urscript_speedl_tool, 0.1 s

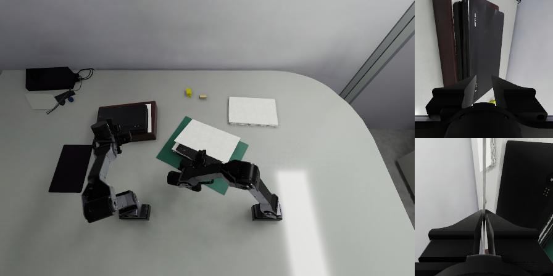R -3 896 448, 28 28 92, -10 96 -27, 3. L -403 855 542, -13 58 80, -10 -81 57, 27. Camera 1028, 1 86 50, 100 -1 0

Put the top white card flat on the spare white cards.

speedl(in_tool([0.074, -0.039, 0.081, -0.01, -0.05, 0.02]), a=5) # right
rq_move(255) # right
speedl(in_tool([0.000, 0.000, 0.000, 0.00, 0.00, 0.00]), a=5) # left
rq_move(176) # left
